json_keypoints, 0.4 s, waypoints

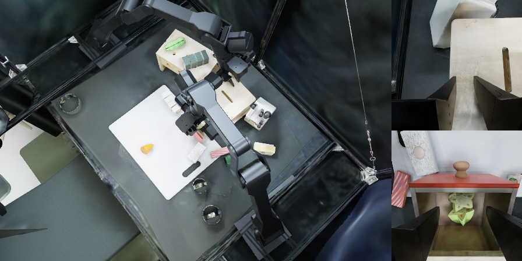R 74 -49 102, 1 0 -100, -1 100 0, 57. L 259 -27 124, 6 -51 -86, -100 -3 -5, 21. Camera -137 -273 1061, 18 20 -96, 76 -65 0
{"right": {"points": [72.9, -49.7, 222.4, 74.2, -87.8, 102.2, 73.4, -10.4, 102.6]}, "left": {"points": [252.3, 34.5, 226.7, 239.0, -27.7, 122.9, 279.7, -26.5, 125.0]}}

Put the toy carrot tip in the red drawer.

{"right": {"points": [56.8, -54.5, 263.3, 70.3, -85.8, 142.7, 69.6, -13.3, 145.6]}, "left": {"points": [252.3, 32.5, 222.7, 237.5, -27.8, 117.9, 279.4, -26.7, 119.7]}}
